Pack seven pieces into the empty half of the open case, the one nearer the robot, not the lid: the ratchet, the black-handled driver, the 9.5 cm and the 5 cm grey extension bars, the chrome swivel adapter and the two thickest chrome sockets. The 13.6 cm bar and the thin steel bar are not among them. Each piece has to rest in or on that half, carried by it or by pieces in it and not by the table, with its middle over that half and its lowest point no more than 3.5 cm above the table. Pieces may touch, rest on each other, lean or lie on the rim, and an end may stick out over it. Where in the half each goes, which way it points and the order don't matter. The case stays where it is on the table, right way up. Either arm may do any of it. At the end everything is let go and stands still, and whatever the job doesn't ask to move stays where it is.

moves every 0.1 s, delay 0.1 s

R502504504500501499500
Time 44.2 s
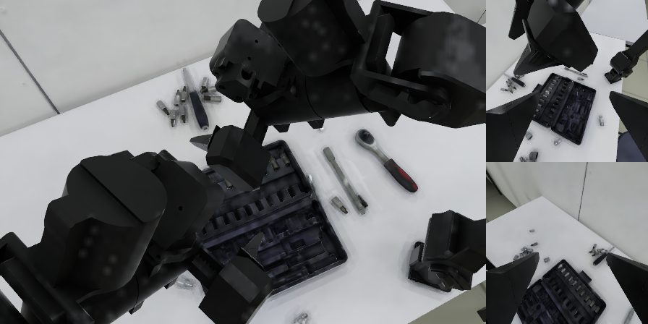C564 R491606317428565525532500595087 L498605287552566555575497433087

R508514514500504495500
R519528527499508490500
R530542537497511486500
R543551543496514483500
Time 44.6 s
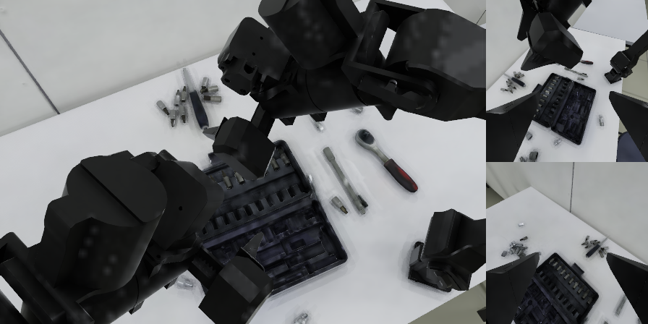C564 R500618330442575532544496590087 L498605287552566555575497433086

R555558544494516480500
R566561539491518479500
R575562530488519479500
R580560517485518481500
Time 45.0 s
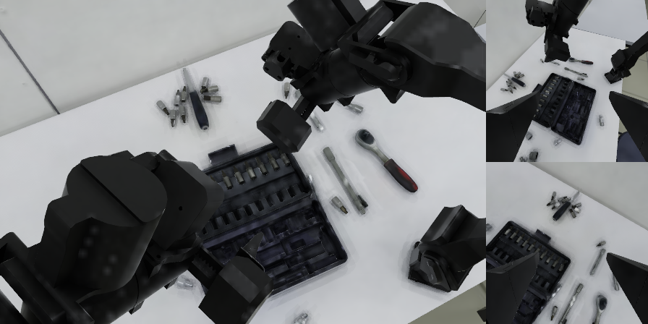C564 R523639343470590532561492579086 L498605287552566555575497433086

R580555504483517483500
R575549492481517486500
R565541483481515489500
R555534477483513492500
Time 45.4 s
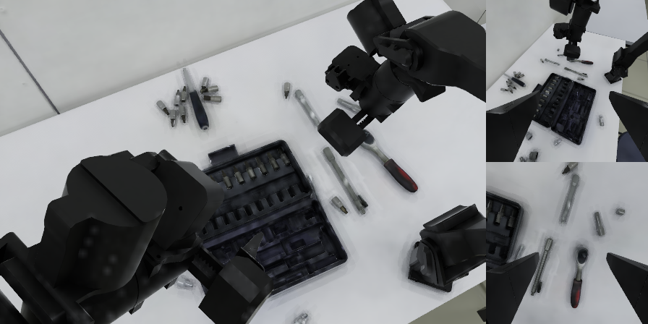C564 R556660341498599510578496562086 L498605287552566555575497433086

R542526476486511494500
R529519479489508496500
R517510486493505498500
R507504494497502500500
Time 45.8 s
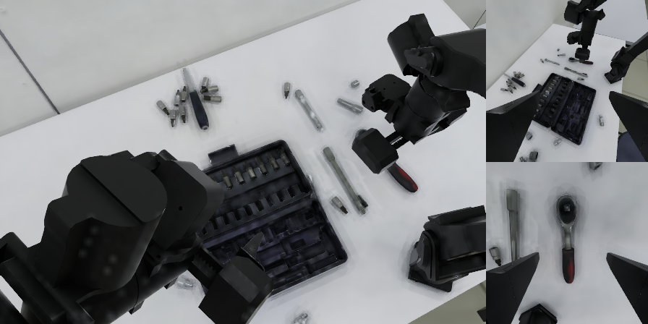C564 R566666334503600497584500555086 L498605287552566555575497433086

hold
hold
hold
hold
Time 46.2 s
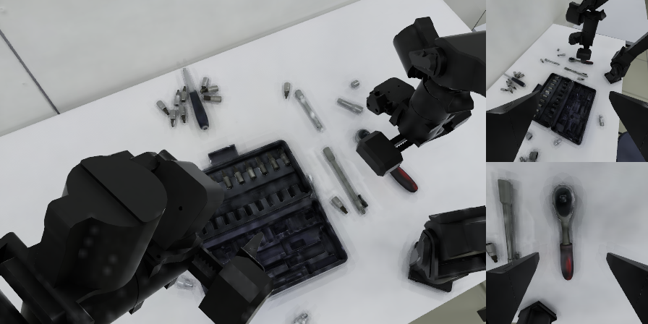C564 R567666334503600497584500555086 L498605287552566555575497433086

L498507505497498501500
L492527516489491504500
L481553529479481508500
L468574536470473510500
L455586534465467511500
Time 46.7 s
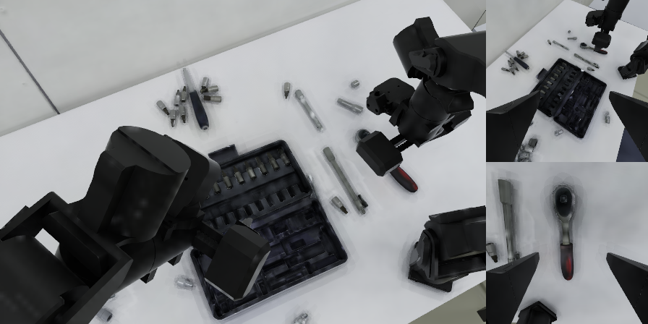C564 R567666334503600497584500555086 L491624297533583545588489454086

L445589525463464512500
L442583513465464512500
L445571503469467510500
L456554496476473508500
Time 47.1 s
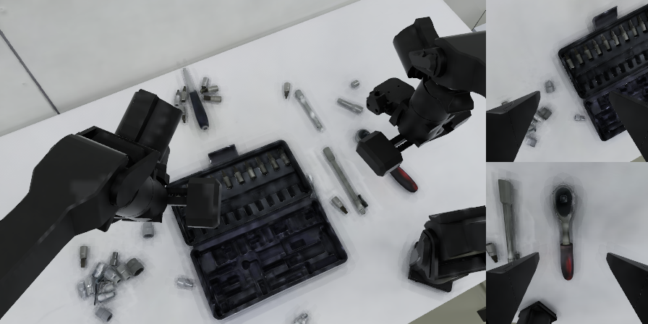C564 R567666334503600497584500555086 L468657304506600508600494507086

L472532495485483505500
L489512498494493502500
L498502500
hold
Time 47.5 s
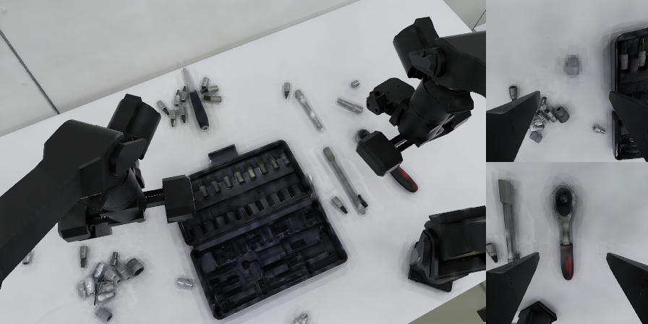C564 R567666334503600497584500555086 L461666303501600495597500523086

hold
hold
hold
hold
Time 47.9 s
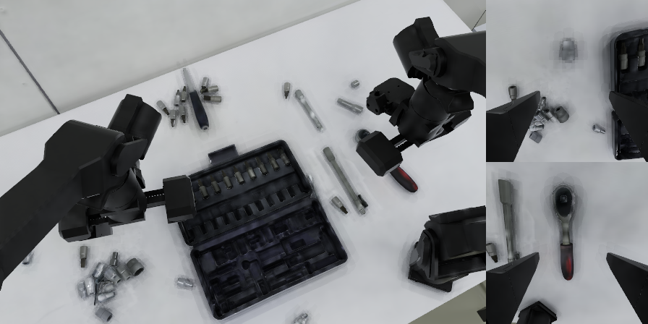C564 R567666334503600497584500555086 L461666303501600495597500523086

L499499502500500500460
L499499504500500500460
L499500505500500500461
L499500504500500500483
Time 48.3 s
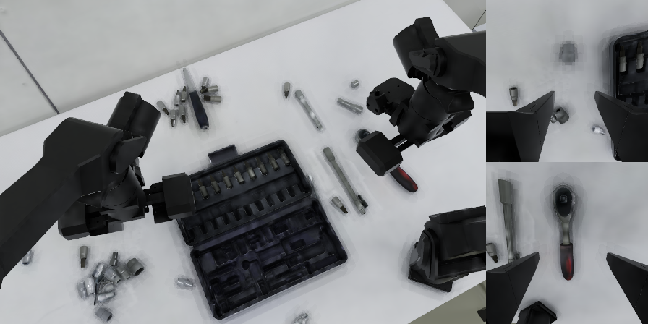C564 R567666334503600497584500555086 L461665304501600495597500523028

L498500504
L498500504500499500500
L499500505
L498501505
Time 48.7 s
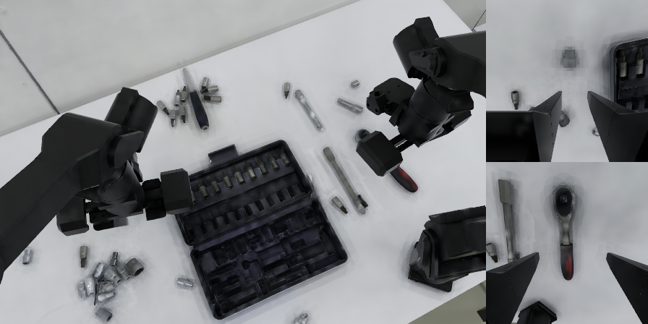C564 R567666334503600497584500555086 L460665305502600495597500524031

L498500504
L498500504499499500500
L499500504
L499500505
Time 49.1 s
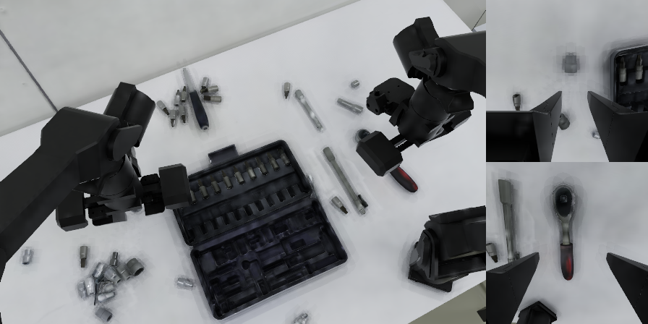C564 R567666334503600497584500555086 L460665307501600495597500525031

L498500504
L498500504500499500500
L499500504
L499500504
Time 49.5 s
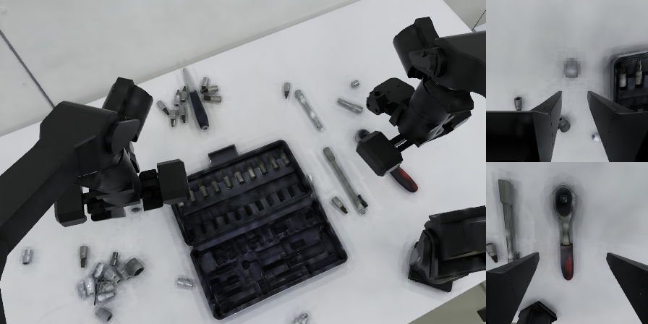C564 R567666334503600497584500555086 L459665309501600495597500525031

L498500505
L498500504
L499500505500499500500
L498500504
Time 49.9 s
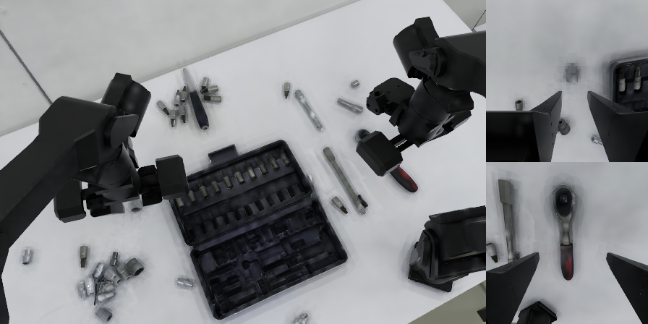C564 R567666334503600497584500555086 L458665310501600495597500526031

L498500504
L498500505
L498501505500499500500
L498500504
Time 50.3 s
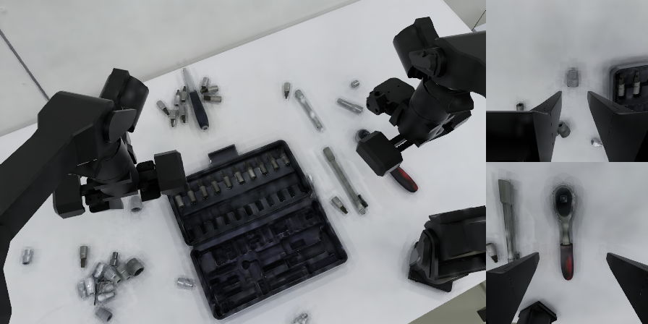C564 R567666334503600497584500555086 L457666312502600495596500527031

L499500504
L499500505
L499501504500499500500
L498500504
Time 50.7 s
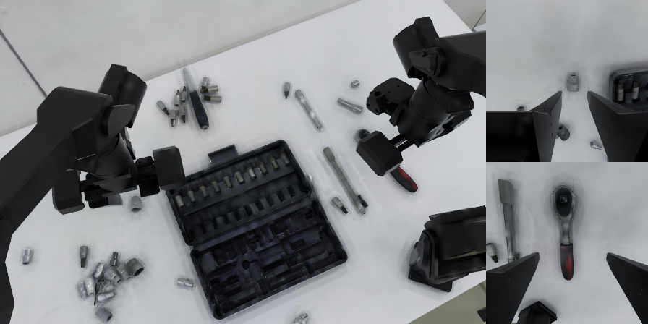C564 R567666334503600497584500555086 L457666314502600495596500527031

L499501502
L499504501
L500505500
L500505500
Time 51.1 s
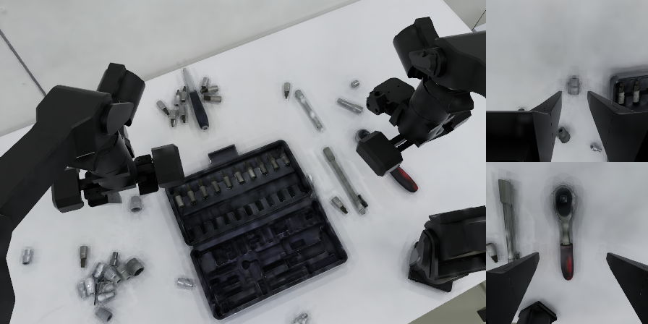C564 R567666334503600497584500555086 L457667314502600495596500528031

L500503500
L500504500
L500505500
L500505500
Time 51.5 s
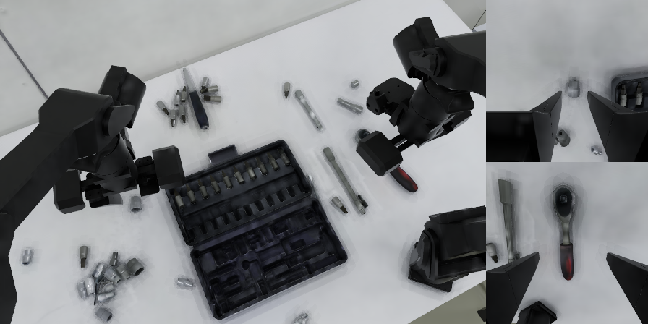C564 R567666334503600497584500555086 L457668315502600495596500528031

L500506499
L500504499
L500504500
L500504500
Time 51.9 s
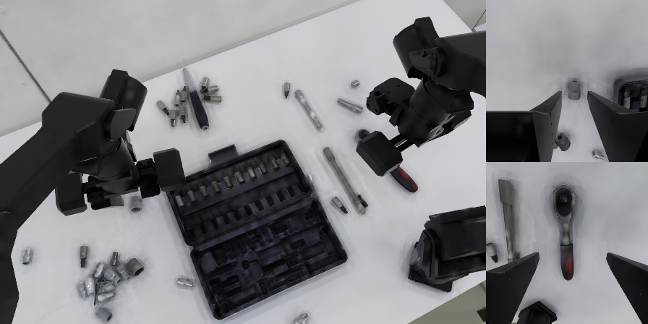C564 R567666334503600497584500555086 L457670315502600495596500528031

L500505500
L500506500
L500504500
L500504500
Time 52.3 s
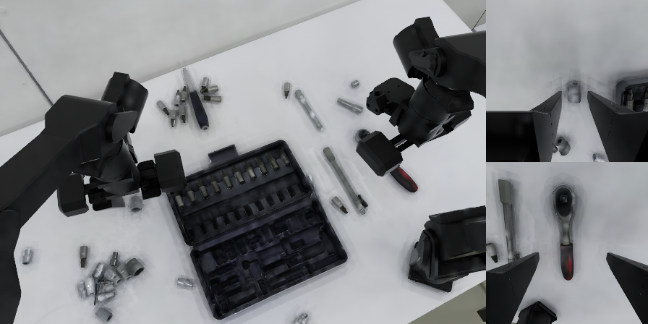C564 R567666334503600497584500555086 L457671315502600495596500528031

L500505499
L500505500
L500505499
L500504500
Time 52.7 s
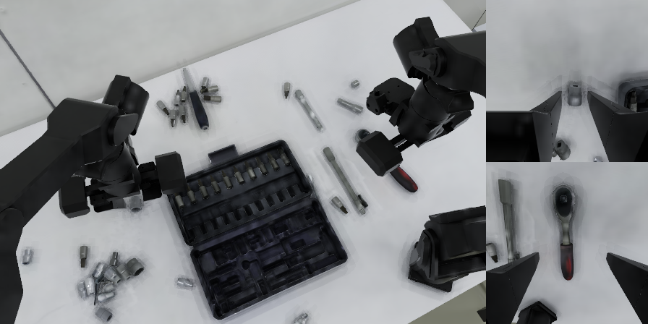C564 R567666334503600497584500555086 L457673315502600495596500528031

L500504500
L500505500
L500505499
L500505499
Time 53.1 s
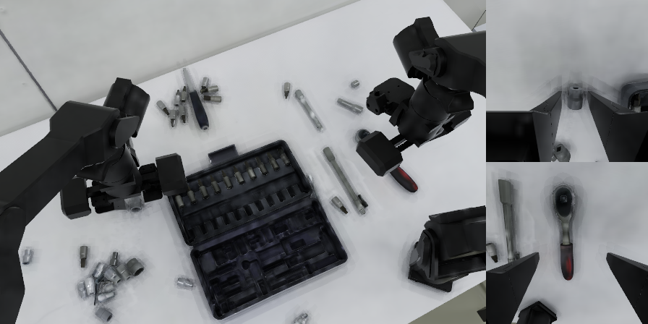C564 R567666334503600497584500555086 L457675315502600495596500528031

L500504500
L500500500
L500500500
hold
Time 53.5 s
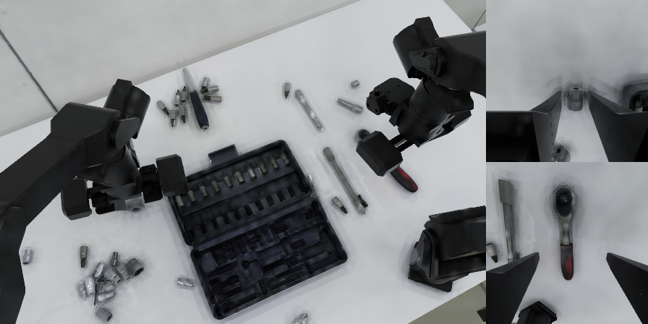C564 R567666334503600497584500555086 L457675315502600495596500528031

hold
L500499500500500500496
L500498500
L500498500500500500471
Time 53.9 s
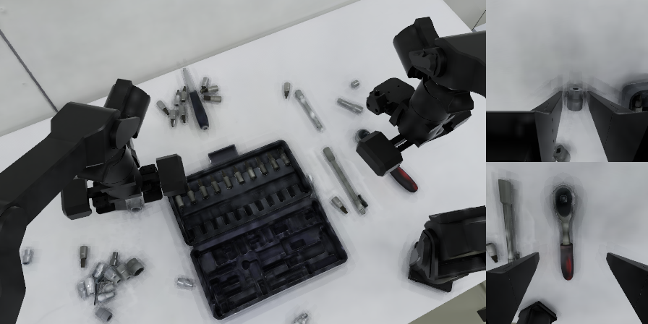C564 R567666334503600497584500555086 L457674315502600495596500528025

L500499500501500500476
L500500500501500500485
L500500500500500500486
L500499500500500500486
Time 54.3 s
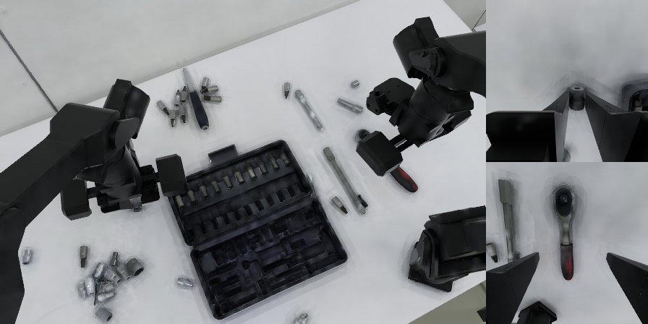C564 R567666334503600497584500555086 L457674315502600495596500528015

L500500501500500500486
L500488500
L500476500
L510469492500509500490
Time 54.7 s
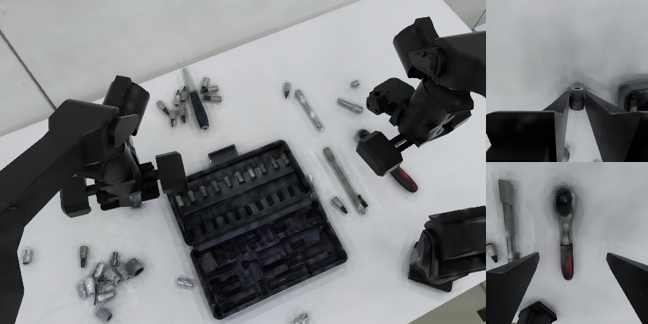C564 R567666334502600497584500555086 L457670315502600495596500528015

L520468485500517500490
L532466478500521500490
L537464473500521500490
L523478482500513500490
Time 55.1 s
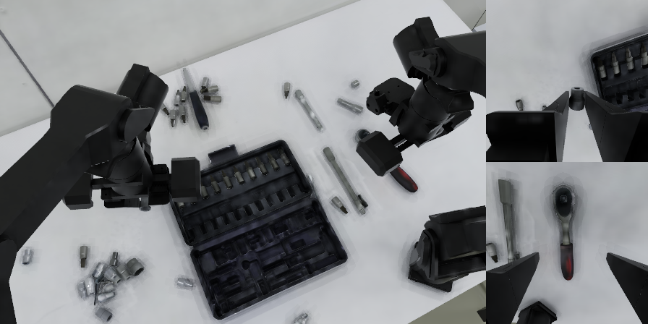C564 R567666334502600497584500555086 L468656306500600494600500503015

L507493494500504500490
L498501501
hold
hold
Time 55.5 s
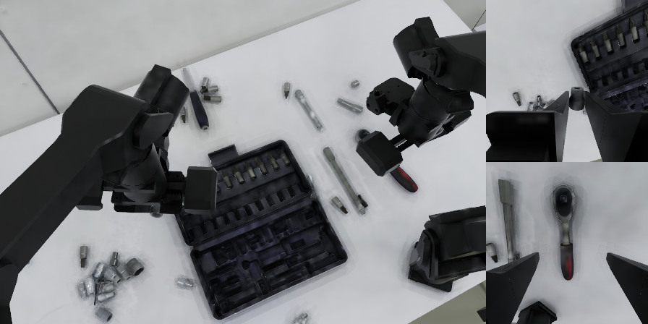C564 R567666334502600497584500555086 L470654305500600494600500498015

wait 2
L505501498500504500490
L517505492500514500490
L531509483500526500490
L542513475500536500490
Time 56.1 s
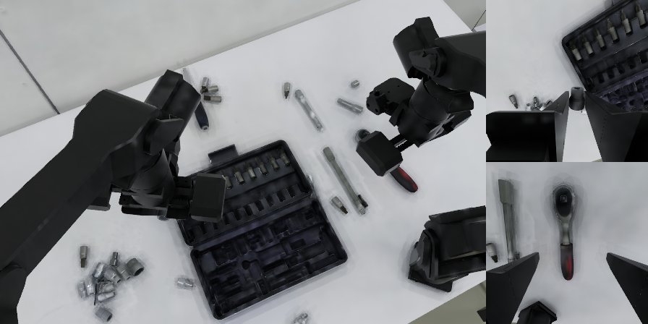C564 R567666334502600497584500555086 L476656302499600494598500481015

L546514469500541500490
L545514466500542500490
L539514465500539500490
L530511470500532500490
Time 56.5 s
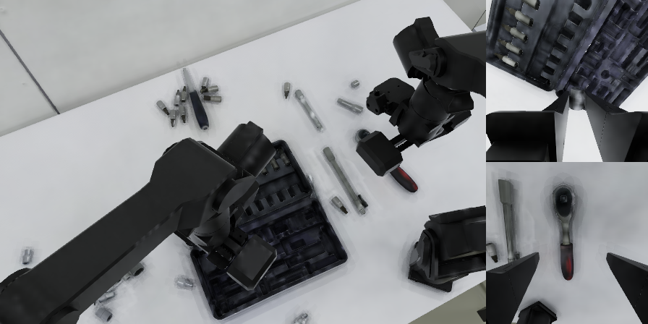C564 R567666334502600497584500555086 L494662288497600495572499431015

L518507481500520500490
L507503492500508500490
L501501498
hold
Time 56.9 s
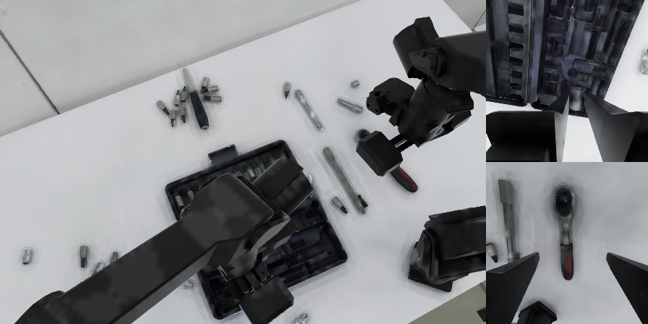C564 R567666334502600497584500555086 L499664283496600496559499419015

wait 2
L500506499
L501512498
L501515497
L501510498
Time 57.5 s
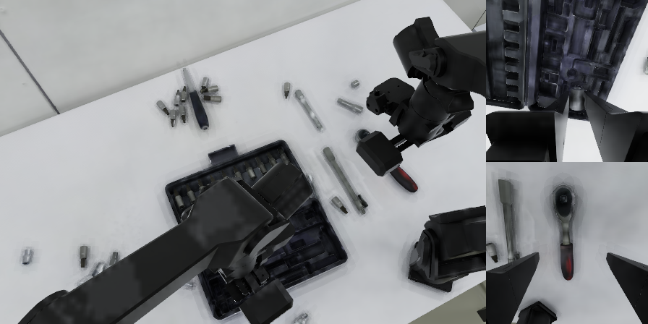C564 R567666334502600497584500555086 L499667282496600496559499419015

L500507499
L500508501
L500507500500500500514
L500504500500500500508
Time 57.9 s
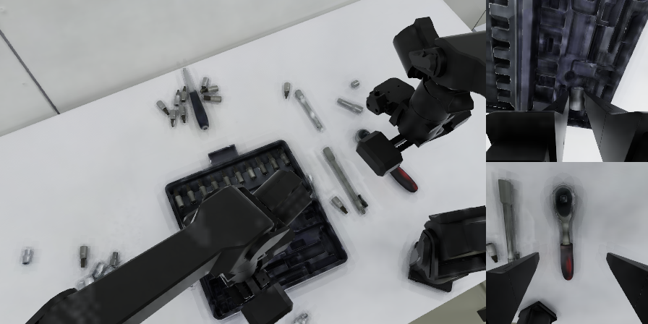C564 R567666334502600497584500555086 L499670282496600496559499419021

L499500500499500500507
L500497500500500500495
L500485500
L500474500
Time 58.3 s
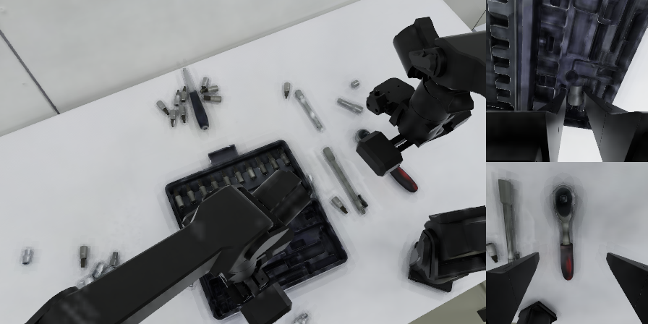C564 R567666334502600497584500555086 L499667282497600496559499419022

L484468502500498500517
L467469503500496500517
L476481502500497500506
L492494500
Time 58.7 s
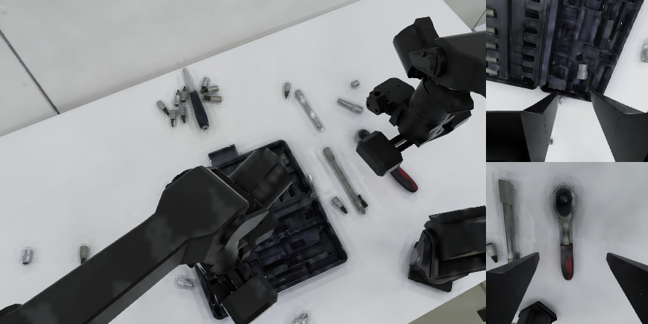C564 R567666334502600497584500555086 L490657283496600496561499421038

hold
hold
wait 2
L490503503
L467508509
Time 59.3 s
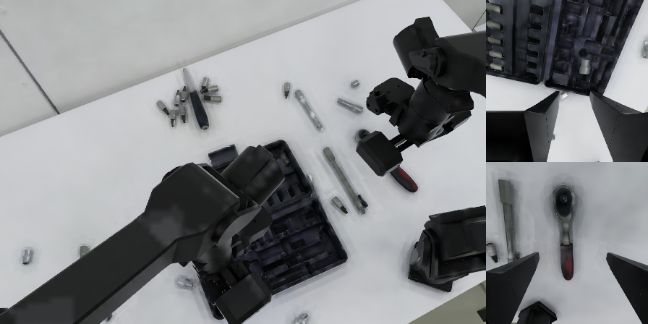C564 R567666334502600497584500555086 L490657283496600496562499421038

L440515512
L426520509
L431520501
L454514496
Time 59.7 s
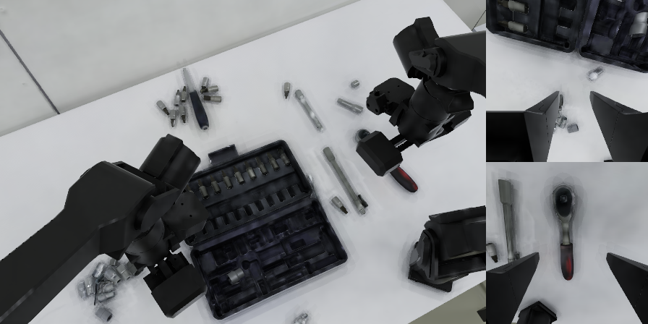C564 R567666334502600497584500555086 L462664285496600495561499421038

L481505497
L497501499
hold
hold
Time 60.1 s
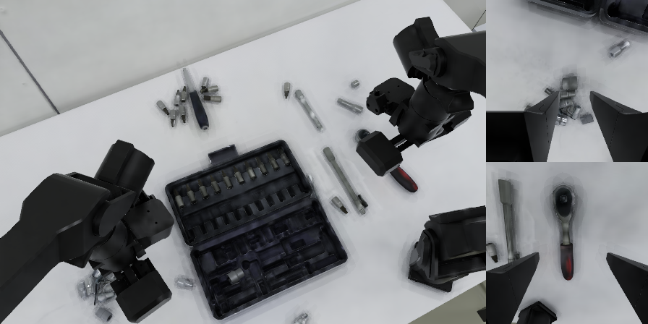C564 R567666334502600497584500555086 L459665284496600495561499421038

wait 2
L499505503500498500500
L498510506500496500500
L499509505500496500500
L500511502
L500513500
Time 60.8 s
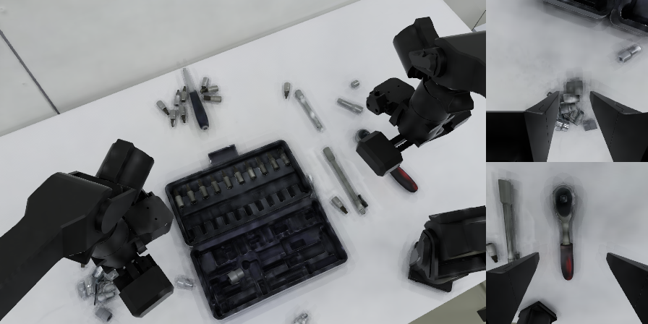C564 R567666334502600497584500555086 L459669286497600496565499424038

L500516499
L500515500
L500512500
L500505500500500500463
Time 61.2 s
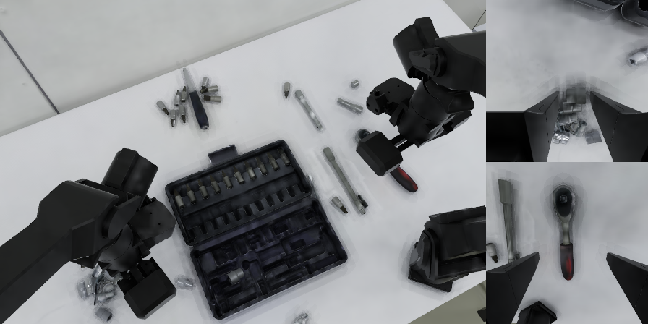C564 R567666334502600497584500555086 L459674286497600496565499424030

L500501500500500500463
L500500499500500500478
L500500499499500500482
L500500500499501500482
